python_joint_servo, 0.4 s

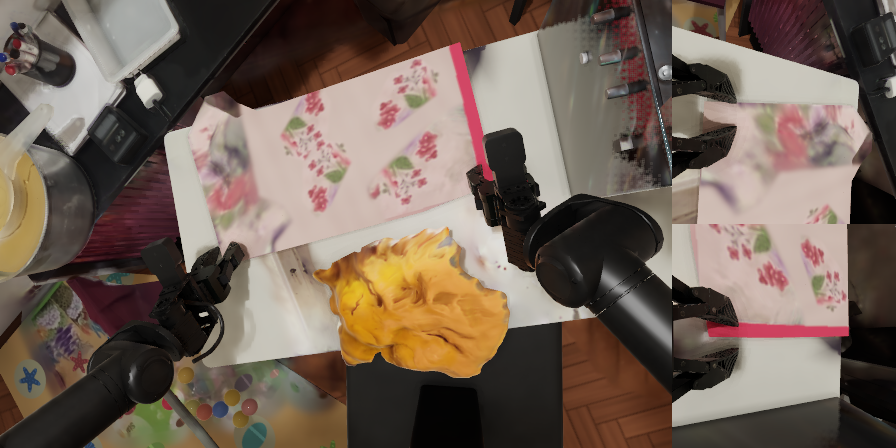R joints -14 -19 47 -80 -52 37 -33, 400 -85 19, 46 10 -88, 22 -98 1, 31. L joints 10 66 -52 -91 88 -8 28, 249 440 18, 45 14 -88, 30 -95 0, 33. Camera 302 -14 884, 0 24 -97, -1 -97 -24
right.servo_j([-0.251, -0.331, 0.822, -1.388, -0.904, 0.642, -0.583])
right.gripper.move(0.031)
left.servo_j([0.169, 1.146, -0.910, -1.586, 1.529, -0.144, 0.482])
left.gripper.move(0.033)

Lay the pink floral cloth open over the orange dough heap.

right.servo_j([-0.268, -0.325, 0.852, -1.351, -0.913, 0.608, -0.577])
right.gripper.move(0.030)
left.servo_j([0.157, 1.124, -0.912, -1.556, 1.520, -0.136, 0.474])
left.gripper.move(0.032)
